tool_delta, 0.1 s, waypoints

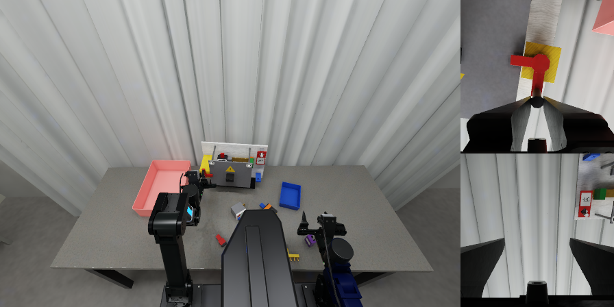R 327 721 357, 3 13 99, -100 -2 3, 84. L -150 750 582, 10 13 99, -98 18 7, 16. Camera 996, -1 72 70, 100 1 0

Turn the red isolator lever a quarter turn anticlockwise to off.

L502511500501501473496
